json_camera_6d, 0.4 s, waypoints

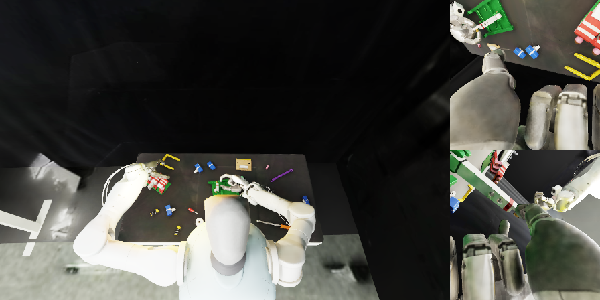R -22 202 1349, -98 20 8, 12 84 -53, 22, tips -36 -80 201, -31 -106 199, -18 -76 102, 2 -78 94, 20 -85 82. L -343 128 1248, 43 51 75, -45 -59 67, 95, tips -62 48 197, -66 161 195, -20 77 100, 0 79 94, 18 86 83. Camera 1366, 1 -54 -84
{"right": {"position": [-0.022, 0.202, 1.349], "rotation": [0.173, 0.512, 0.841, 0.124, 0.836, -0.534], "gripper": 0.022, "thumb": [-0.036, -0.080, 0.201], "index": [-0.031, -0.106, 0.199], "middle": [-0.018, -0.076, 0.102], "ring": [0.002, -0.078, 0.094], "little": [0.020, -0.085, 0.082]}, "left": {"position": [-0.343, 0.128, 1.248], "rotation": [-0.779, 0.627, 0.028, -0.454, -0.593, 0.665], "gripper": 0.095, "thumb": [-0.062, 0.048, 0.197], "index": [-0.066, 0.161, 0.195], "middle": [-0.020, 0.077, 0.100], "ring": [0.000, 0.079, 0.094], "little": [0.018, 0.086, 0.083]}}

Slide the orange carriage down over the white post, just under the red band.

{"right": {"position": [0.119, 0.233, 1.313], "rotation": [0.427, 0.506, 0.749, 0.013, 0.825, -0.565], "gripper": 0.078, "thumb": [-0.047, -0.052, 0.206], "index": [-0.044, -0.139, 0.205], "middle": [-0.018, -0.076, 0.102], "ring": [0.002, -0.078, 0.094], "little": [0.020, -0.085, 0.082]}, "left": {"position": [-0.343, 0.128, 1.248], "rotation": [-0.779, 0.626, 0.027, -0.454, -0.593, 0.665], "gripper": 0.095, "thumb": [-0.062, 0.048, 0.197], "index": [-0.066, 0.161, 0.195], "middle": [-0.021, 0.077, 0.100], "ring": [0.000, 0.079, 0.094], "little": [0.018, 0.086, 0.083]}}
